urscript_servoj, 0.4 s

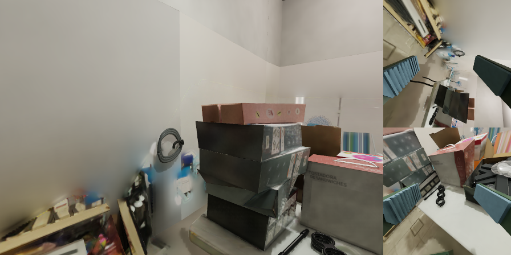R joints 137 20 -58 -134 110 85 72, 344 -475 251, 93 -2 -37, -14 -94 -30, 86. L joints -80 7 -14 -138 71 -105 31, 336 477 264, 94 1 -35, 35 2 94, 86. Torso joints 348. Base. Head 0 6. Camera 114 -2 424, 99 1 -10, 1 -100 0
servoj([2.3905, 0.3490, -1.0051, -2.3464, 1.9120, 1.4780, 1.2514]) # right
rq_move(0) # right
servoj([-1.3914, 0.1191, -0.2409, -2.4072, 1.2464, -1.8354, 0.5475]) # left
rq_move(1) # left
set_torso([0.348])
set_base([0.000, 0.000, 0.0000])
set_head([-0.0001, 0.1049])

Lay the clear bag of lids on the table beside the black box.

set_base([0.008, 0.001, 0.0186])
